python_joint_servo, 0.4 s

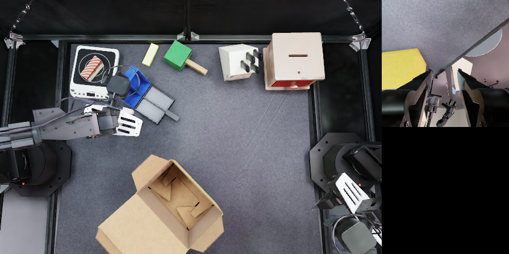R joints 41 -53 44 -5 69 6, -117 -305 234, -29 40 -87, -82 -58 0, 34. L joints 15 -9 35 14 57 -65, 128 193 102, 22 -7 -97, 27 96 -1, 30. Camera -3 -1 857, 14 0 -99, 0 -100 0
right.servo_j([0.715, -0.934, 0.765, -0.096, 1.199, 0.101])
right.gripper.move(0.034)
left.servo_j([0.268, -0.155, 0.603, 0.240, 0.998, -1.136])
left.gripper.move(0.030)

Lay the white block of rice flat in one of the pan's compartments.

right.servo_j([0.723, -0.901, 0.758, -0.094, 1.200, 0.099])
left.servo_j([0.287, 0.010, 0.391, 0.271, 1.109, -1.432])
left.gripper.move(0.000)
